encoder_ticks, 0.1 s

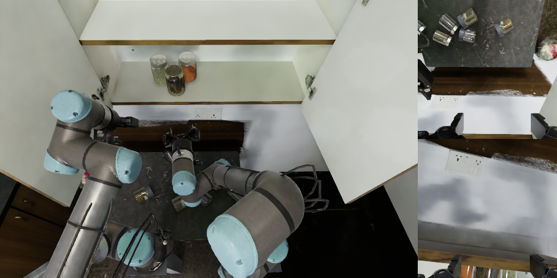R joints 126 -80 132 -216 -119 0, 453 97 670, 96 11 -24, -15 98 -14, 88. L joints 73 -126 111 -103 -83 -16, 377 299 782, 47 -1 -88, 0 100 -1, 87. Camera -111 -2 1432, 55 -2 -84, -2 -100 1
3482,1133,3554,-405,695,2047,88,2877,619,3316,875,1109,1870,87

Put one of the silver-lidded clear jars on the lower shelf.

3461,1149,3639,-327,754,2028,88,2877,619,3316,875,1109,1870,87
